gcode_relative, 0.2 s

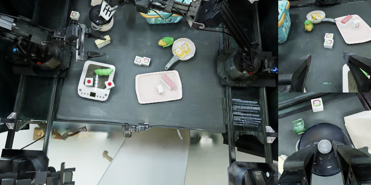R 225 223 101, 22 69 -69, 95 -32 -1, 27. L 18 176 144, 6 -95 -32, -100 -5 -6, 60. Camera -310 8 794, 20 1 -98, 5 -100 0

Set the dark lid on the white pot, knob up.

T1 G91 G1 X-0.8 Y0.4 Z0.5 A0.0 B0.0 C0.0 S0.0
